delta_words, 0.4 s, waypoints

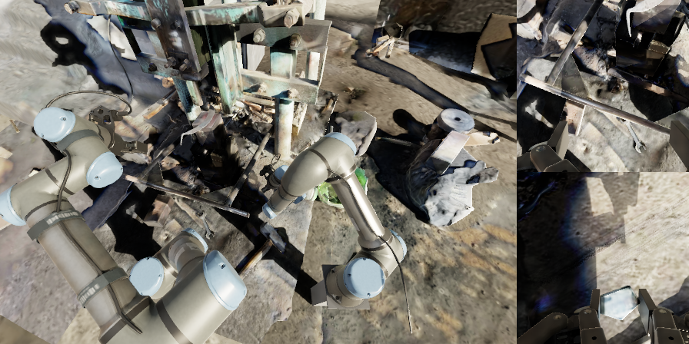R 41 1200 673, -24 94 26, 76 1 65, 36. L -445 626 497, 1 89 45, 100 -2 2, 88. Camera 1502, -1 84 55, 100 1 0

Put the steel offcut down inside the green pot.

R right 156 up 5 away 95 tipnear 2 cw 25 tipleft 1 close 36
